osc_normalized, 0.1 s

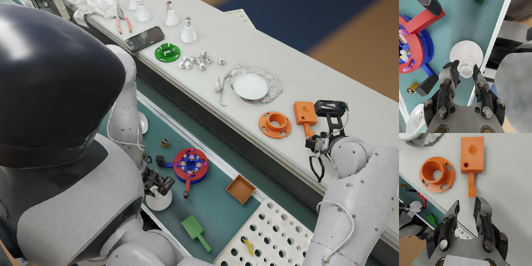R 556 -355 451, 50 42 -76, 64 -77 -1, 34. L 160 5 103, 7 -33 -94, -98 -20 0, 29. Camera 64 -334 1065, 38 35 -85, 68 -74 0

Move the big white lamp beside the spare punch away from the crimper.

[-0.123, 0.095, -0.011, -0.008, 0.013, 0.014, 0.44, 0.001, 0.013, 0.083, 0.000, 0.000, 0.000, 1.00]
